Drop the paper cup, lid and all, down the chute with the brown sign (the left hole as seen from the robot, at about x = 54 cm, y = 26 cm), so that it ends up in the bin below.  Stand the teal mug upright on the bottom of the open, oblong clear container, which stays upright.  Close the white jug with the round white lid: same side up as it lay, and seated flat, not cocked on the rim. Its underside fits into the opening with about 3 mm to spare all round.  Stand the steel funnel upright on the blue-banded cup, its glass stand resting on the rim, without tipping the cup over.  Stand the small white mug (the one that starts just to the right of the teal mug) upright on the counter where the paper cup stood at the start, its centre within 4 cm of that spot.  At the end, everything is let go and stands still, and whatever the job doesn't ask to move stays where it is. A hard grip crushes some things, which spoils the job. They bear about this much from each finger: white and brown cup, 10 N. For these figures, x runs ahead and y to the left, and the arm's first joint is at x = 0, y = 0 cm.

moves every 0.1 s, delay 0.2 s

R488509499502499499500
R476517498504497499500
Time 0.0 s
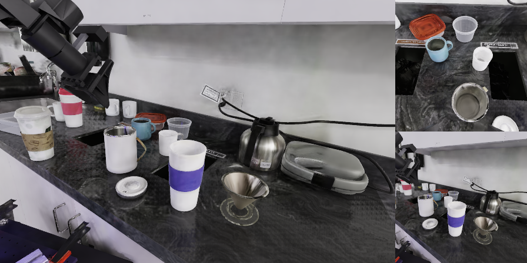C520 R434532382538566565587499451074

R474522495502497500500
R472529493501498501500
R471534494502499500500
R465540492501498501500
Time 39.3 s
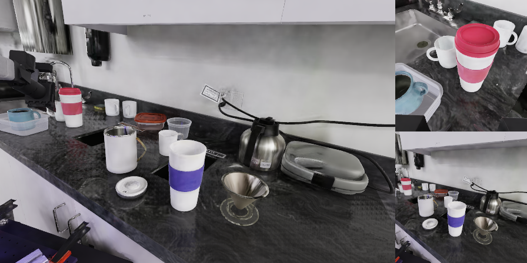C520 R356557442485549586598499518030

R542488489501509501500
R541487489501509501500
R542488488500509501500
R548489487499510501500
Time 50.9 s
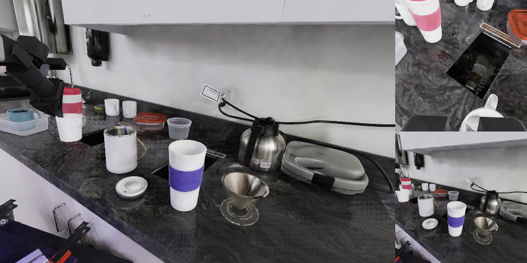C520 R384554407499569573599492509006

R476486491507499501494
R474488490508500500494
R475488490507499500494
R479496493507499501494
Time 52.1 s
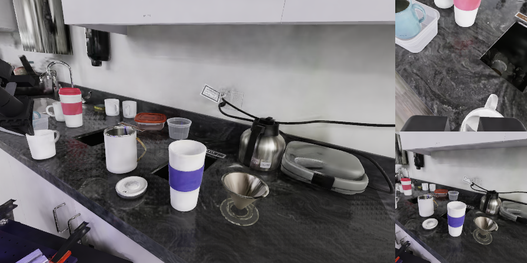C520 R366568400492568573598492518006

R500496501504502500494
R500499500503502500494
R500501499503502500494
hold
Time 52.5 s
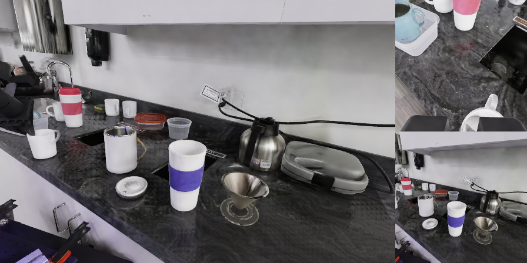C520 R366568401492565575598492517006

R500501497
R500501497
R500501497
R500501498
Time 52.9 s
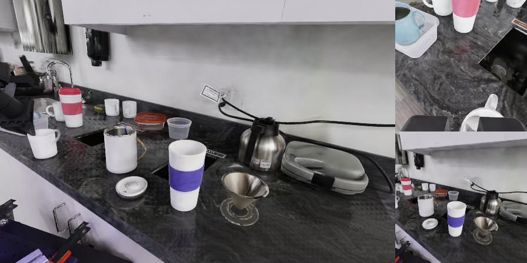C520 R366568401492564577598492517006

R500501498
R500501498
hold
hold
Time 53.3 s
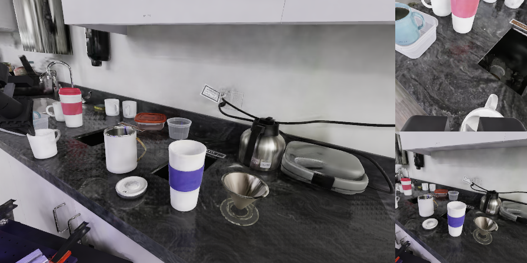C520 R366568401493563577598492516006

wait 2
R500501499499499500517
R500501499499499500517
R500501499499499500515
R498496503
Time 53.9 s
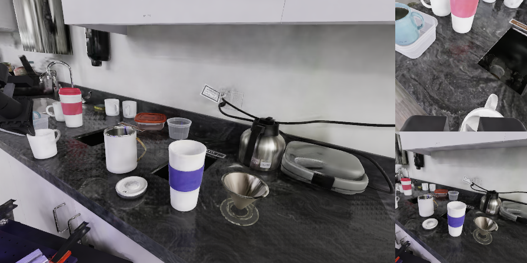C520 R366568400494564577598492515016

R498495504
R498495504
R498495503
R499495504
R498486503
R498477503
R496462504
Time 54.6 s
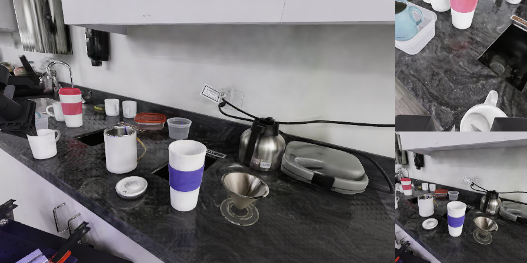C520 R367569400494565576598491515023

R494451505504500501500
R494460506505500502500
R495476505504500502500
R498490501
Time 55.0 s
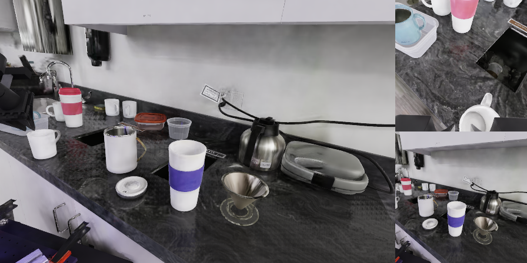C520 R366560400494566575598491516023

R498493500
R498491502
R498491502
R498492502
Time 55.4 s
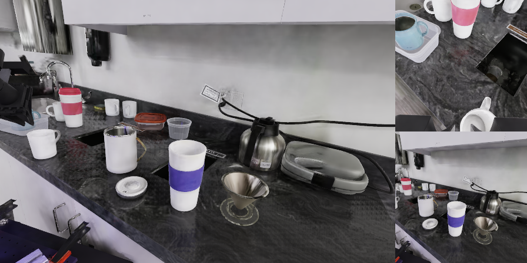C520 R366558400493565575598491516023

R499495501
R499498500
hold
hold
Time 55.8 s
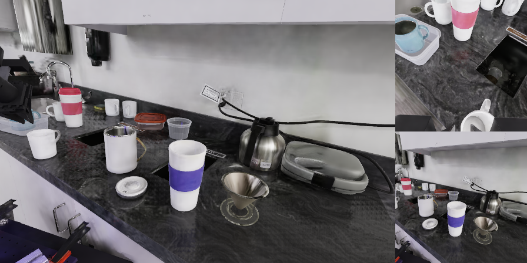C520 R366556401493565576598492516023

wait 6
R510496489503505499500
R520494477505509498500
R521498477504510498500
R528508474502513497500
R532517472500515495500
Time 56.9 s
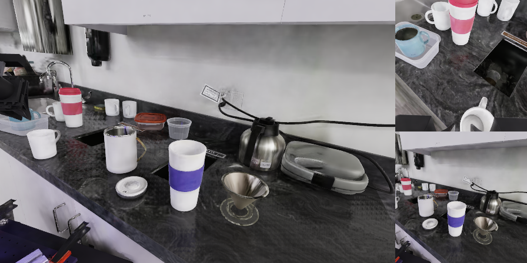C520 R368550396495558581599493511023

R538519467500517495500
R530514476500514496500
R532514477501515496533
R537518476501516495533
